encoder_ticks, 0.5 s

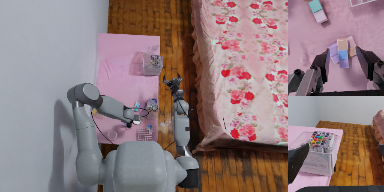R joints -57 80 32 95 8 -23 -10, 665 -219 261, 96 13 -25, 14 -99 0, 100. L joints -38 -78 119 -108 -80 31 0, 313 83 70, 1 0 -100, -99 10 0, 39. Camera 56 -6 1448, 34 -1 -94, 1 -100 2
1401,2963,2408,3132,2134,1789,1940,100,1613,1156,3403,817,1140,2403,2043,39

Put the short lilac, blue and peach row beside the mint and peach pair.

1401,2963,2408,3132,2134,1789,1940,100,1644,1150,3407,838,1141,2399,2029,40
